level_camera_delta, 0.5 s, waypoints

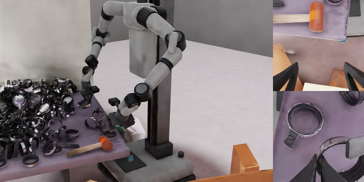R -286 720 1771, 10 99 -12, -75 0 -66, 6. L -86 663 1316, -23 87 45, 88 0 47, 69. Base. Camera 827, 0 34 94, 100 0 0

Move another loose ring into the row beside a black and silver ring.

R521530652502500499494 L500500500500500500501 B500500500
